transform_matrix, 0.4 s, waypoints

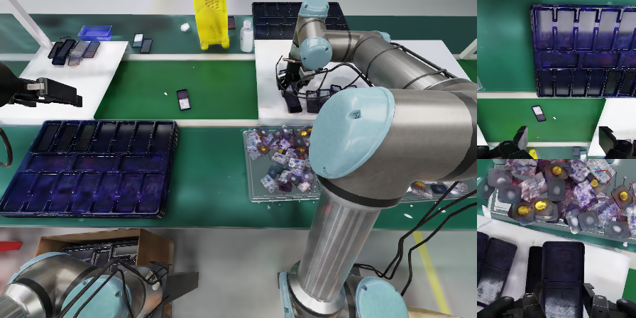R 702 -204 138, 0 0 -100, -20 98 0, 52. L 374 370 436, 49 1 -87, -1 100 0, 88. Camera 77 2 762, 46 0 -89, 0 -100 0
right matrix: -0.979 -0.202 0.000 0.702 -0.202 0.979 -0.001 -0.204 0.001 -0.001 -1.000 0.138; gripper: 0.052
left matrix: -0.870 -0.011 0.493 0.374 -0.008 1.000 0.007 0.370 -0.493 0.002 -0.870 0.436; gripper: 0.088

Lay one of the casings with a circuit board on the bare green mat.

right matrix: -0.722 -0.692 -0.002 0.621 -0.692 0.722 -0.002 -0.065 0.002 0.000 -1.000 0.142; gripper: 0.012
